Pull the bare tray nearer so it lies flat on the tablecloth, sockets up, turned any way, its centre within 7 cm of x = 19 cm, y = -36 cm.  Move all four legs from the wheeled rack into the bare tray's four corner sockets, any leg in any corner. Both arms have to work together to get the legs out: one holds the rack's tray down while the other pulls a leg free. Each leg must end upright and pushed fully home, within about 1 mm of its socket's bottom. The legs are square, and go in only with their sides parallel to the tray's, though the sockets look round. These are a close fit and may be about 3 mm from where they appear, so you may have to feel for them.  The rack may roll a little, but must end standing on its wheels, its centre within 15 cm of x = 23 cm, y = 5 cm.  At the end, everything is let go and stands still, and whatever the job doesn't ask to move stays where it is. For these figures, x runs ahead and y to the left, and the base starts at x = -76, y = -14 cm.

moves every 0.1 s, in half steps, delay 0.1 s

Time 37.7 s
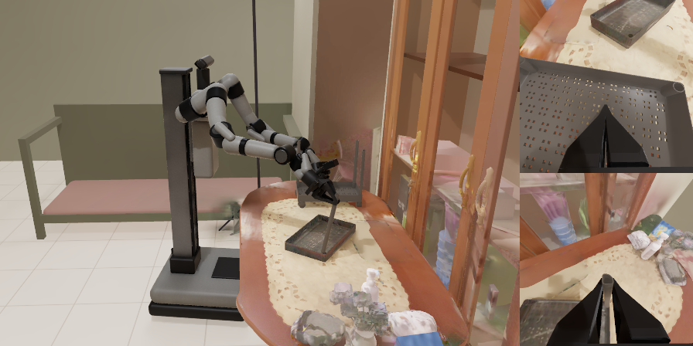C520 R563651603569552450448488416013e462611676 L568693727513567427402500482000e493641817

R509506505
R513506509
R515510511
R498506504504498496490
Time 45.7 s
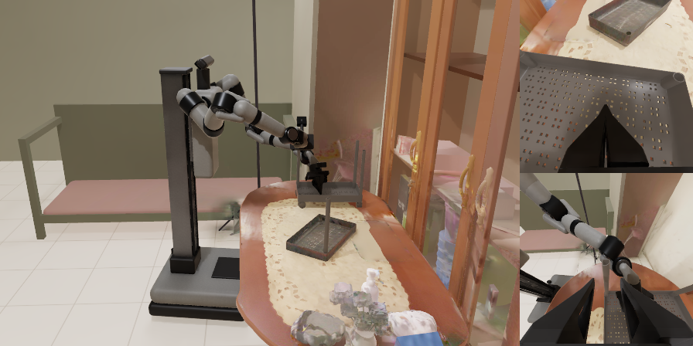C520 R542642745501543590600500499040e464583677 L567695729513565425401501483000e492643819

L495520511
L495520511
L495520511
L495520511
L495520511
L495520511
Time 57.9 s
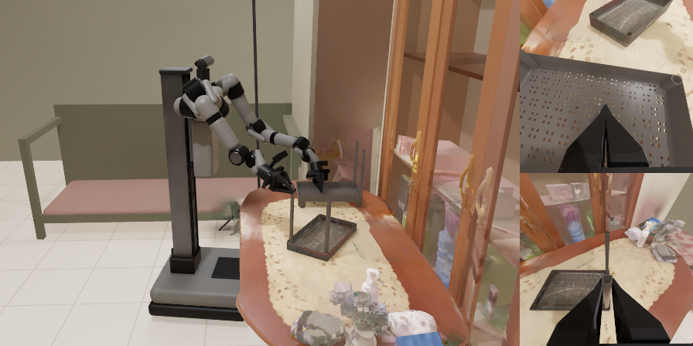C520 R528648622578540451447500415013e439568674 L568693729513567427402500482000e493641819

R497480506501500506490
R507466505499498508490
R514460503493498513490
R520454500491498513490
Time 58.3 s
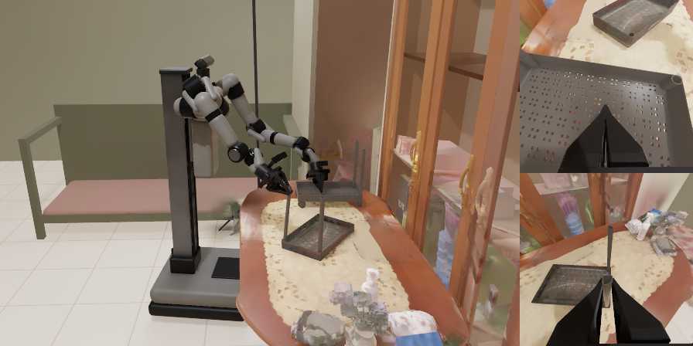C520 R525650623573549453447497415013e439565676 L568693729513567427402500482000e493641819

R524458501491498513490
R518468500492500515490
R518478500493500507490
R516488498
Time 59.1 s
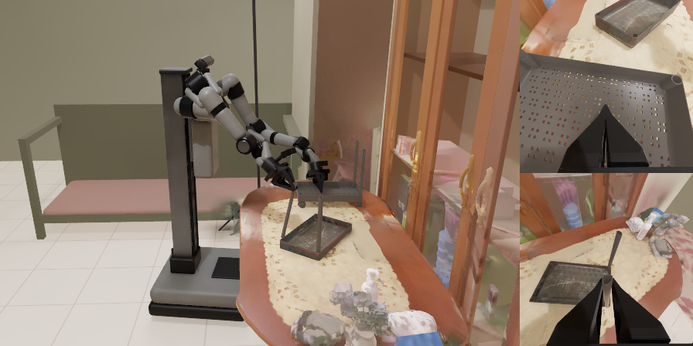C520 R529648625569554452449490415013e441563676 L568693729513567427402500482000e493641819

R509482493
R509482493e509492505
R510482495e507490505
R508480497
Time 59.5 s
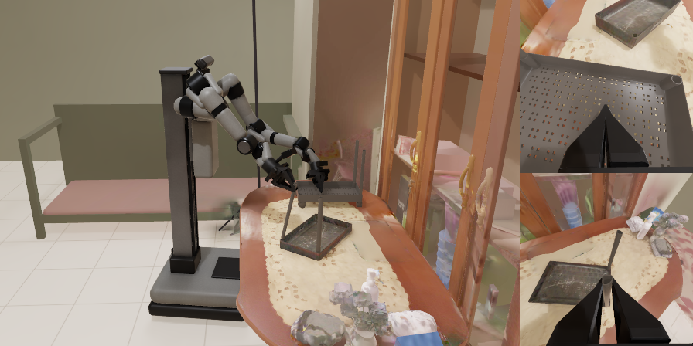C520 R530648625569554452449489415013e442564676 L568693729513567427402500482000e493641819

R508482499
R506490497
R504492500
R502494502
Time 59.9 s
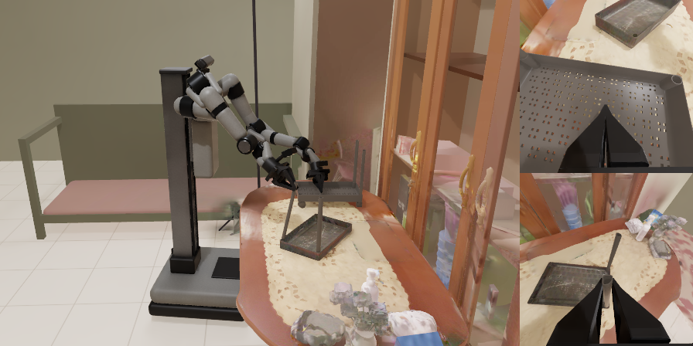C520 R530647625569553451449489415013e442563677 L568693729513567427402500482000e493641819

hold
hold
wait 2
R502498500511500493490
R504496500523500486490
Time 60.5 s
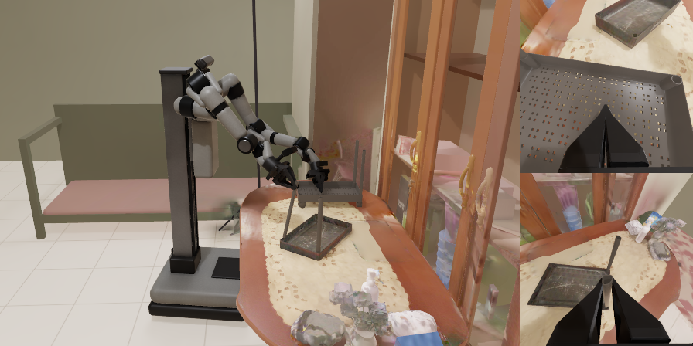C520 R530647625570553452449491415013e442563677 L568693729513567427402500482000e493641819

R530454495517502488490
R557408488504504496490
R515396490492502499490e471464515
R446416484488506503490e453442533
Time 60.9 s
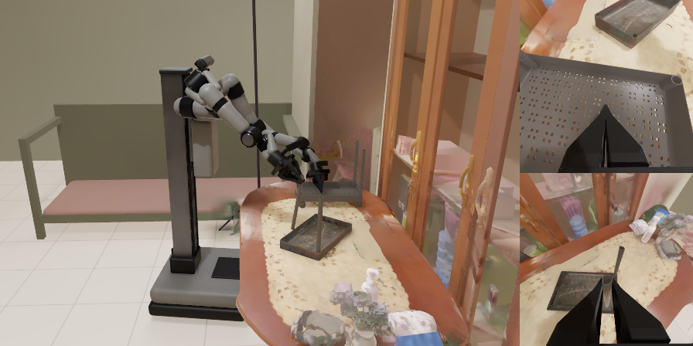C520 R536636624572552455448500415013e440561677 L568693729513567427402500482000e493641819

R420500500491506511490
R444546524489500509490
R470560523490500505490
R482564516497502506490
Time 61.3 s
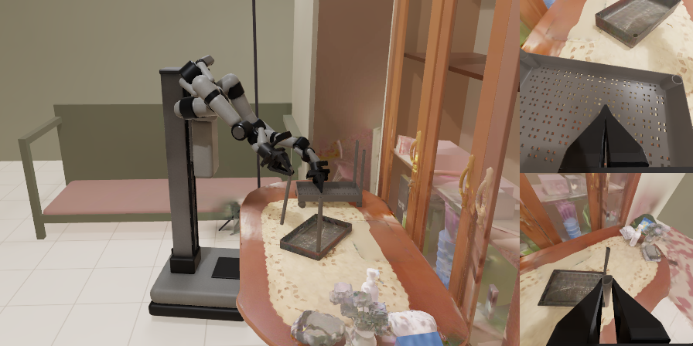C520 R525635624569551449445490417013e435555681 L568693730513567427402500482000e493641819

R503542510
R511530507
R511524505
R508522503e520508496
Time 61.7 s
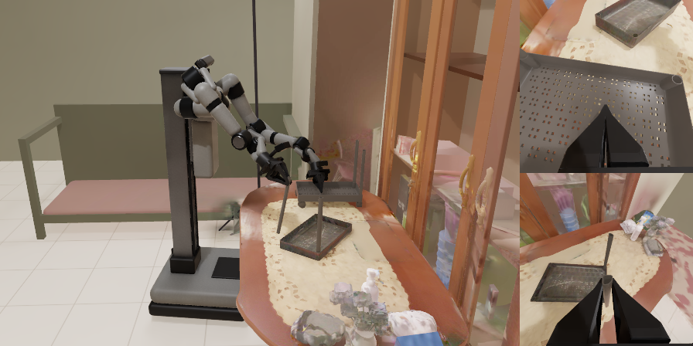C520 R524643626568552448445489417013e438559678 L568693730513567427402500482000e493641819

R504510498e516500500
R498506498
R496504500
R498504502
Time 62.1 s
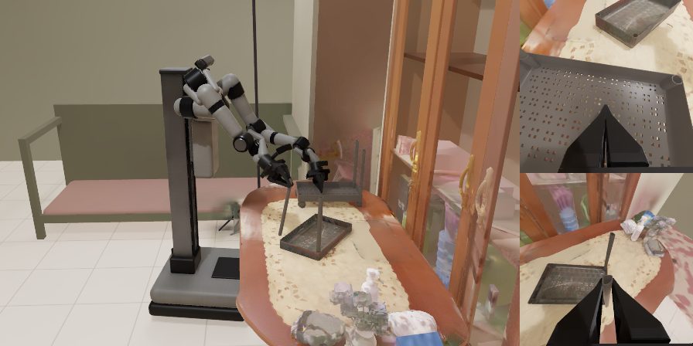C520 R526645626568551447445488417013e440561678 L568693730513567427402500482000e493641819

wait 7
R506512503
R515524507
R513526505
R502520496
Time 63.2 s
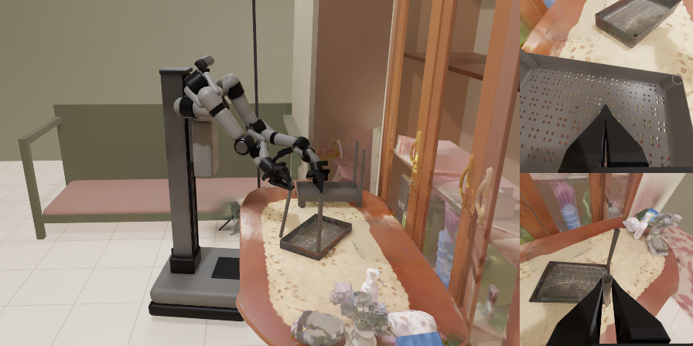C520 R527648627568552449446489417013e441563677 L568693730513567427402500482000e493641819

R497508492e512502501
R496508496e512498503
R500508500
R509506505
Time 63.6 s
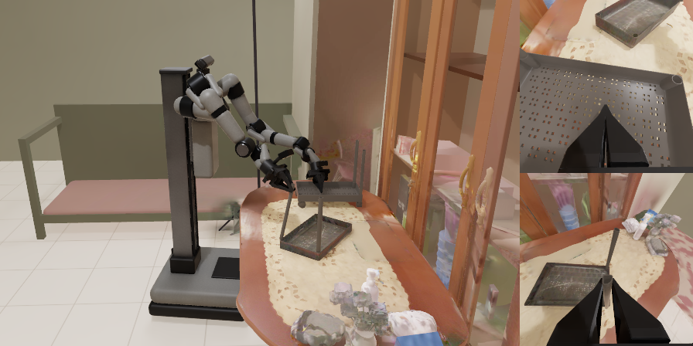C520 R528649626568551448445488417013e442564676 L568693730513567427402500482000e493641819

R511506507
R509508507
R494506503501502494490
R477508496505502487490e500494504
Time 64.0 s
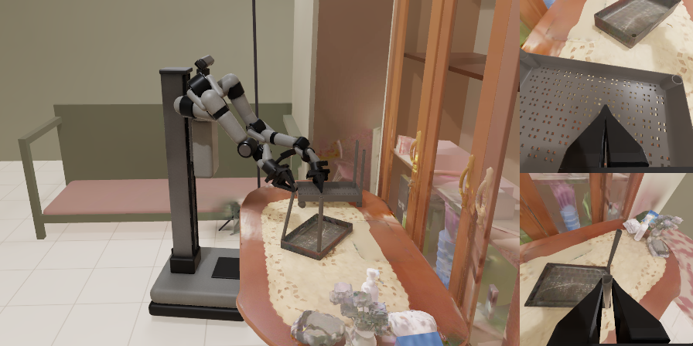C520 R529649627569550447445489417013e443565676 L568693730513567427402500482000e493641819

R472508497505500487490e498492504
R476510502505498491490
R480506502503500492490
R492498501501500494490
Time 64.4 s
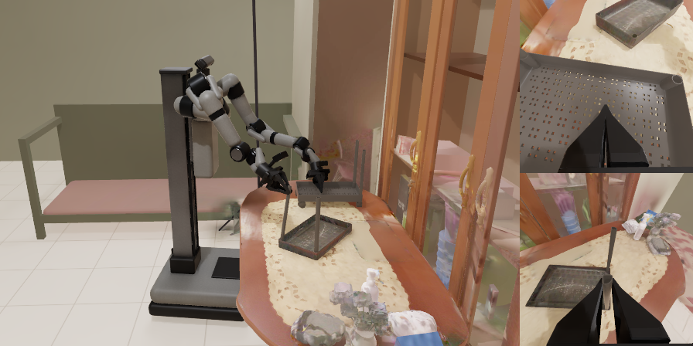C520 R525651626572546448444495417013e443565676 L568693730513567427402500482000e493641819

R494498501501500494490
R492498501501498492490
R488500499503500492490
R488500499503500492490
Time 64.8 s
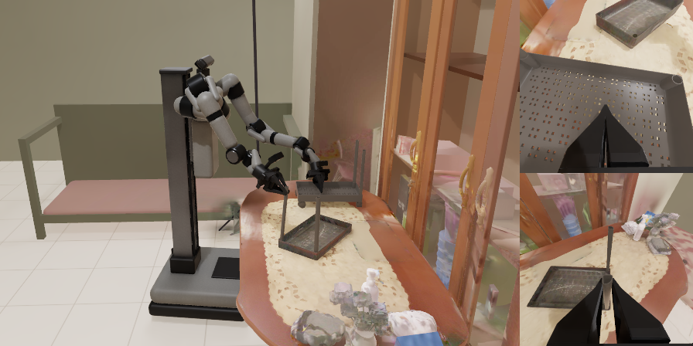C520 R522651625574543449444498417013e442565676 L568693730513567427402500482000e493641819

R492500501
hold
R502496502
hold
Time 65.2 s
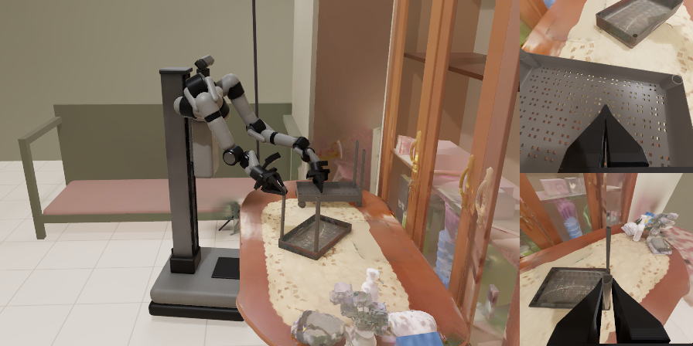C520 R521651625575541449444500417013e441565676 L568693730513567427402500482000e493641819

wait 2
R500506502
R498512504
R498510502
R498514502
R496518502
R496518502
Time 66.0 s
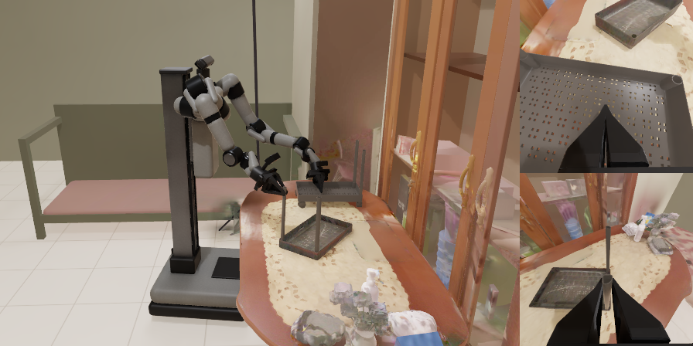C520 R521652625576540449444501417013e441566675 L568693729513567427402500482000e493641819

R496514502
R496512502
R496512502
R496512502
R496510502
R496510502
R496510502
